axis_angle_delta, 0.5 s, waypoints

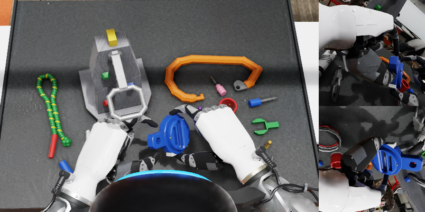R 299 -42 96, 26 74 -62, 84 14 52, 71, tips 6 56 185, -4 144 181, -14 82 116, -32 84 115, -51 89 116. L 277 -2 128, 31 -91 -28, -85 -13 -51, 41, tips -2 -68 185, -12 -128 180, -21 -81 116, -38 -83 114, -56 -87 113. Camera 2 17 861, 42 -3 -91, -1 -100 3

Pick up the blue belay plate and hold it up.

right position: 0.1 -0.1 0.1; rotation: 0.46 -0.22 -0.86 0.5; gripper: 2.5; thumb: 0.0 0.0 0.0; index: 0.0 0.0 0.0; middle: 0.0 0.0 0.0
left position: 0.0 -0.2 -0.2; rotation: -0.17 0.62 -0.77 0.7; gripper: 0.0; thumb: 0.0 -0.9 -0.2; index: 0.0 0.7 -0.2
